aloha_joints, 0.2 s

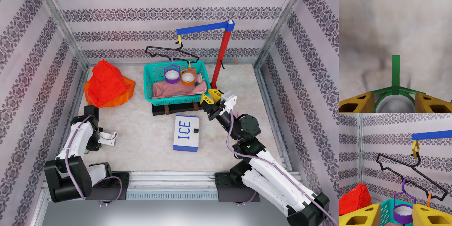R joints 33 38 29 23 -3 0, 246 -135 369, 79 57 23, 58 -81 1, 26. L joints 9 66 39 -60 -14 101, 161 374 79, 0 26 -97, -100 0 0, 34. Camera -164 -4 945, 50 2 -87, 0 -100 -2
[0.156, 1.151, 0.687, -1.051, -0.240, 1.757, 0.37, 0.581, 0.661, 0.500, 0.401, -0.045, -0.002, 0.28]

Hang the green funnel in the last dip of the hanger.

[0.166, 1.160, 0.639, -0.979, -0.244, 1.785, 0.37, 0.581, 0.661, 0.500, 0.401, -0.045, -0.002, 0.28]
